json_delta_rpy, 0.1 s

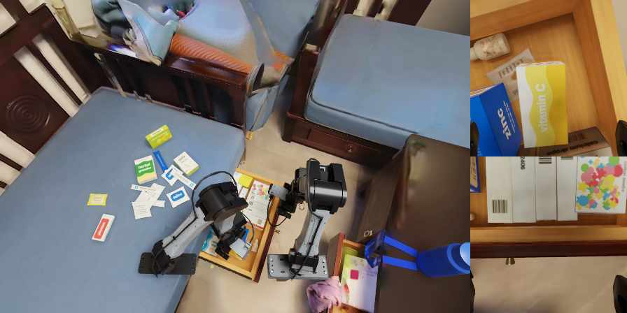R 273 -208 -96, 11 32 -94, 94 -34 -1, 97. L 99 0 -186, -19 -25 -95, -82 57 1, 97. Camera -109 -32 979, 50 3 -86, 2 -100 -2

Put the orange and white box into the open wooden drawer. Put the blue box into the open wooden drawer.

{"right": {"grip": 1.00}, "left": {"position": {"x": -0.5, "y": 0.6, "z": 3.5}, "grip": 1.00}}
